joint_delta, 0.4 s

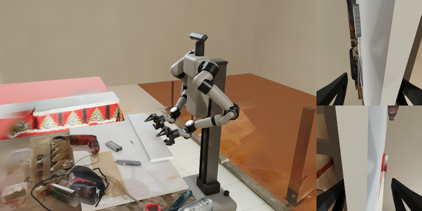R joints 42 46 -28 -126 -75 36 17, 351 -144 11, 97 0 -24, 24 0 97, 59. L joints 39 45 -32 -125 -78 39 17, 359 129 22, 98 0 -21, -21 1 -98, 60. Torso joints 638. Base. Camera 918 1629 836, -33 -88 -34, -94 35 0

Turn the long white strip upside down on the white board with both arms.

R499498502500498498502498 L502499497500500500496497 B500500500
